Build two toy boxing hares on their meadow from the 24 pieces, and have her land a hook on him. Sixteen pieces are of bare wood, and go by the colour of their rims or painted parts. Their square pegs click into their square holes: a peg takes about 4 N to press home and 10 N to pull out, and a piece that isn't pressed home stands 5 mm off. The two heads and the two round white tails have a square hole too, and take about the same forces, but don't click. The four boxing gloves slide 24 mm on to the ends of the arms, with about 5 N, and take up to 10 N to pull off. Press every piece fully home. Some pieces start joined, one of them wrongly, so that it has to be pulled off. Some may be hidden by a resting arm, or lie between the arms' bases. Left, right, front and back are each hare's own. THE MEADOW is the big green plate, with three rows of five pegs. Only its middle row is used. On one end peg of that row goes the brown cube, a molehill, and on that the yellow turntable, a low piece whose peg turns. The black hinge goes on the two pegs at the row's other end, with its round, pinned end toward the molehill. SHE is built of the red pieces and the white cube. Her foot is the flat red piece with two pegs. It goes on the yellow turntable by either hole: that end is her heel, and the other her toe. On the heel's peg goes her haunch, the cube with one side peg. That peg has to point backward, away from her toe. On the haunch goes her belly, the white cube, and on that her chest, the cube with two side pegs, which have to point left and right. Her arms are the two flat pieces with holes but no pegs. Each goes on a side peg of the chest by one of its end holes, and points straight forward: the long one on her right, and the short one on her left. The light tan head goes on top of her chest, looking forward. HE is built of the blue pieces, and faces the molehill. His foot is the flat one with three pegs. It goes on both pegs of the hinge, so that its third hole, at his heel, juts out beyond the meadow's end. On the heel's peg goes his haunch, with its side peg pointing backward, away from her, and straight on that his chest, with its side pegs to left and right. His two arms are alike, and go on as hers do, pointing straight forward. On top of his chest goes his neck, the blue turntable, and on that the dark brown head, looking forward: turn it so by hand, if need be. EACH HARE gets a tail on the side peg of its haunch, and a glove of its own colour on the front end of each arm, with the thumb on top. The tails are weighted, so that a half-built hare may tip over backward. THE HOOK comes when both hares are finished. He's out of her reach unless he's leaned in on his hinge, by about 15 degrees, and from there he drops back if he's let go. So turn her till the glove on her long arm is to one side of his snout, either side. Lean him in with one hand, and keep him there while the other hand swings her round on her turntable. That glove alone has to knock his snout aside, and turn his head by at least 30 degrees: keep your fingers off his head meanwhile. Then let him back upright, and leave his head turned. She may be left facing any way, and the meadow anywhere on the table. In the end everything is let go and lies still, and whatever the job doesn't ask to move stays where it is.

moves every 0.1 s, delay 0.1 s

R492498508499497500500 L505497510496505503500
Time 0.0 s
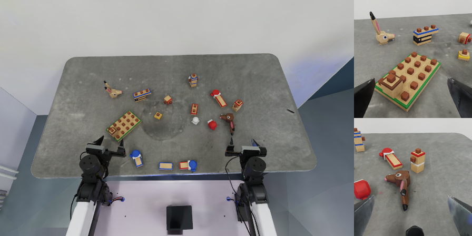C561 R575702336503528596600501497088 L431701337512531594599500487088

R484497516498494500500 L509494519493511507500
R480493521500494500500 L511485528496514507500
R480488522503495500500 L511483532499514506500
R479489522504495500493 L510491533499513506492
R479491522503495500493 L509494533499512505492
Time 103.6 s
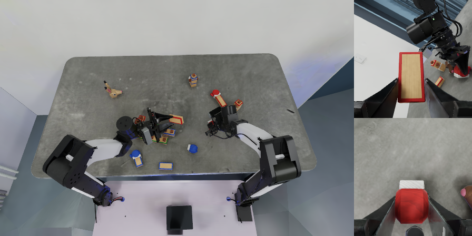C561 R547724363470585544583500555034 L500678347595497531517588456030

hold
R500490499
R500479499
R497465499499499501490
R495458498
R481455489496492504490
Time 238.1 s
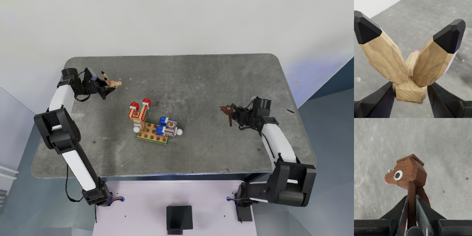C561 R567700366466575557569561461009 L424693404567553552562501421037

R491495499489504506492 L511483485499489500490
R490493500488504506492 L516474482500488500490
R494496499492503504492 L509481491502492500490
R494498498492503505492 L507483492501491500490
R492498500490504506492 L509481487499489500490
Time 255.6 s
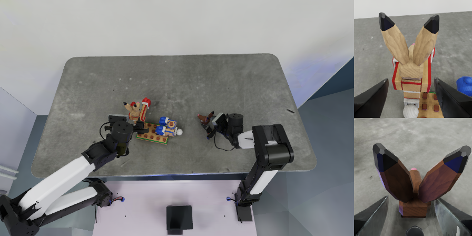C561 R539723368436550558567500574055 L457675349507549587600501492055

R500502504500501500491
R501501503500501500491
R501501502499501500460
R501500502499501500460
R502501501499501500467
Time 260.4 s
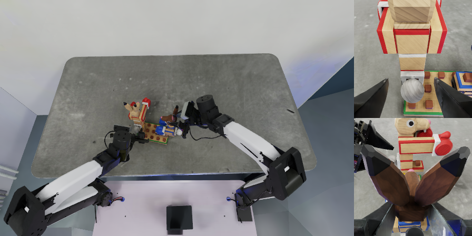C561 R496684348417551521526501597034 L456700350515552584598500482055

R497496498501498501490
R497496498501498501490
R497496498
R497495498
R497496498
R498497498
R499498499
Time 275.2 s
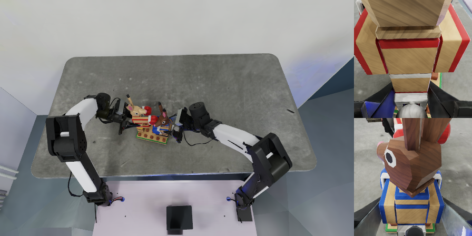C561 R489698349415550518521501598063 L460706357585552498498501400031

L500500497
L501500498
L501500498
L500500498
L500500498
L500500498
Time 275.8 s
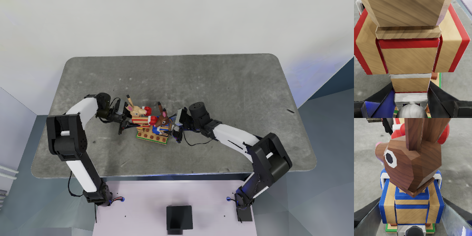C561 R489698349415549518521501598063 L460706357585552497496501400031

L500500498
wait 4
R501500500501500502490
R503501500501500503490
R506504499502500507490
R507505499502500510490
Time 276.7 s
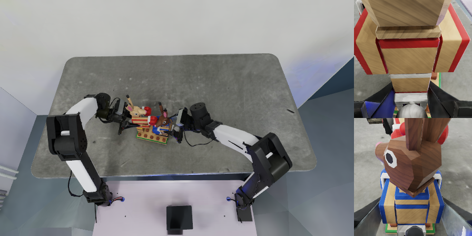C561 R490698349413546518520501598063 L460706357586552497496501400031

R507504499502500510490
R505503499502500507490
R505504499502500507490
R506504499502500508490
R504503499501501506490
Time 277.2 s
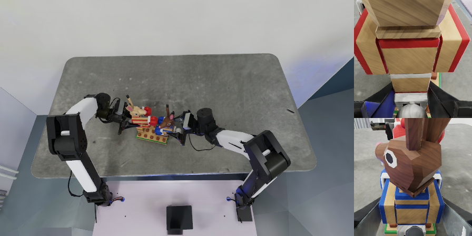C561 R493700348408533519520500598063 L460706357586552497496501400031

R503502500501501505490
R504503500501500505490
R503502500501500503490
hold
hold
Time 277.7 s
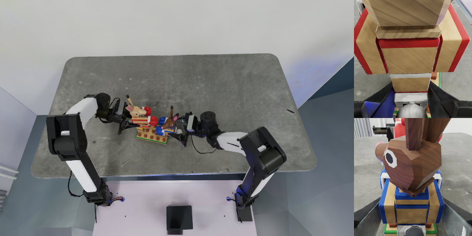C561 R494701348405526519520500598063 L460706357586552497496501400031

hold
R500500500499501500524 L500500500500500500524
R500500500499500500524 L500500500500500500524
R500501500499500500519 L500500501501500500519
R501504499 L497501505
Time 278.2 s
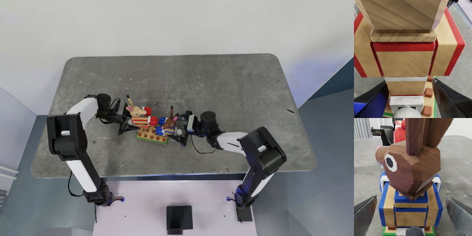C561 R494700348405525519520499598084 L460705356586551495496498400052

R508502497 L490497505
R515500496 L483492504
R521498494 L476488503
R524497493 L473486501
R526496492 L471485499500501502500
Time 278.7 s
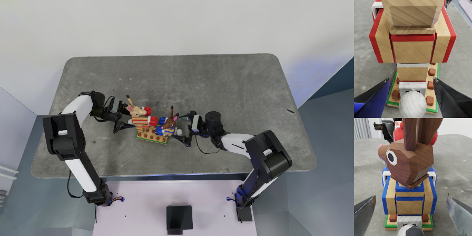C561 R500699347405525520521500598085 L454702358586550498497500400053

R526496492 L470484498
R525485492 L472477494499493504500
R524474492 L475471490497486506500
R520468493 L479477490497482507500
R516471493 L482492491496482506500
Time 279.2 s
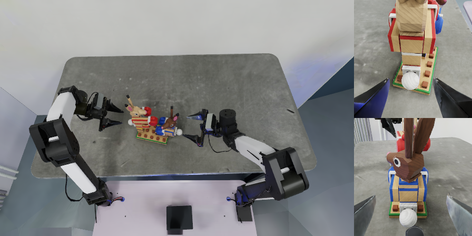C561 R512690345405524520521499598085 L441691356584554507509499400053

R511481494498499498500 L487501495497487505500
R505493496 L486504497498486506500
R501501498 L484507495498483507500
L483507496498483507500
L484507498498485506500
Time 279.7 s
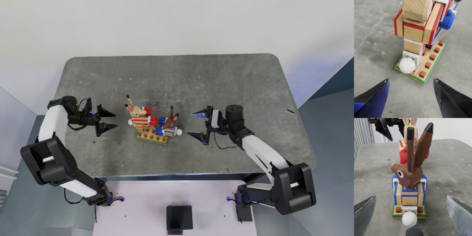C561 R515683344405526519520500598085 L435691352576561525534495406053

L486506498498487505500
L488504498499489505500
L489503499500490505500
L490503500500491505500
L492502501501494504500
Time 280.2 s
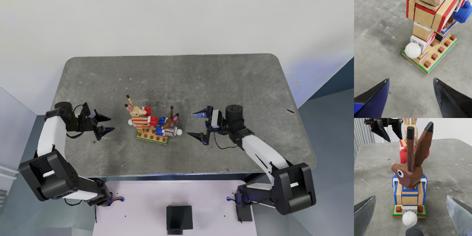C561 R515683344405526519520500598085 L431693349567566535551493414053

L491501501501494504500
L490502500500493504500
L491501500501494503500
L494501501501496503500
L496500502501498502500
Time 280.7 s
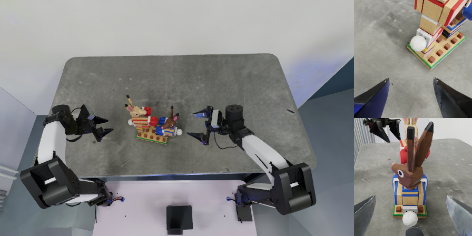C561 R515683344405526519520501598085 L428694348562568540559494419053

L497499503502499502500
L497499503502500502500
L497499503
L497499502
L498499502
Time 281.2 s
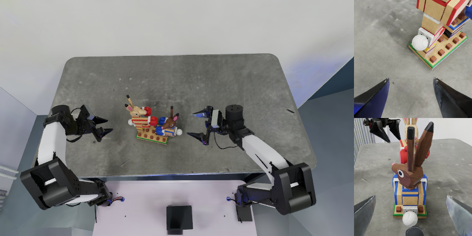C561 R515683343405526519520501598085 L428694349561568541560494420053

L499499501
hold
hold
hold
hold
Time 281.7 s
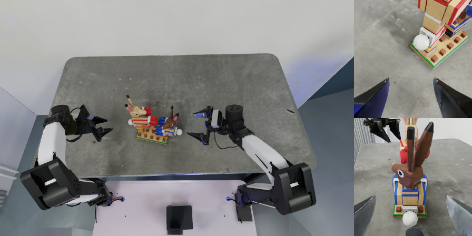C561 R515683344405526519520501598085 L428694349560568541560495420053

hold
hold
hold
hold
hold
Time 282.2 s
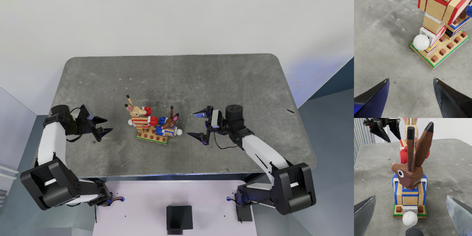C561 R515683344405526519520501598085 L428694349560568541560495420053

hold
hold
hold
hold
hold
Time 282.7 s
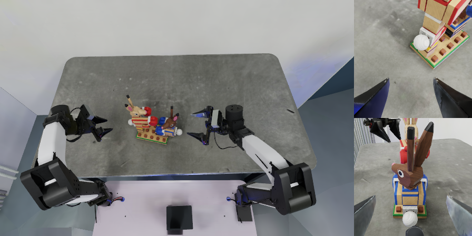C561 R515683344405526519520501598085 L428694349560568541560495420053

done
